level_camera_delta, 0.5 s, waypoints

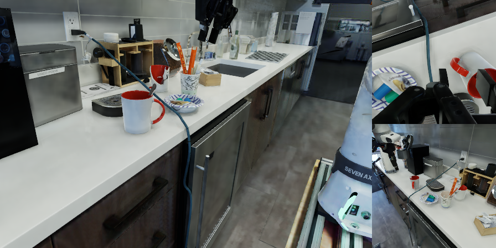R 60 57 693, -22 98 0, -74 -16 -66, 36. Camera 338, 2 40 91, 100 -6 0

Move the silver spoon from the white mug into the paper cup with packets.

R375609502514518528499
